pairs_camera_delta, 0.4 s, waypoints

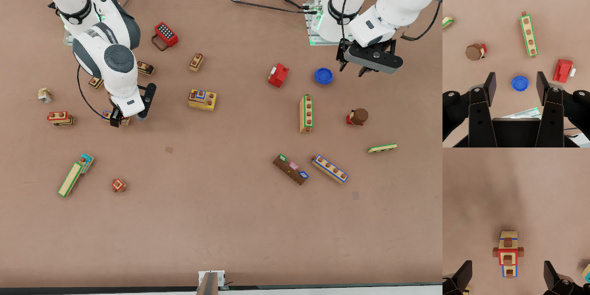R -345 -126 1029, -27 25 93, -23 92 -32, 88. L 371 -221 838, -1 32 95, -94 -32 10, 52. Camera 1050, 2 -32 -95

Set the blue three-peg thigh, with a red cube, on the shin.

R: position x=-10 y=+1 z=+14 rotation rx=+0.4 ry=+0.0 rz=-0.7 grip=-1 | L: position x=+0 y=+0 z=+0 rotation rx=+0.0 ry=-0.1 rz=-0.1 grip=-1
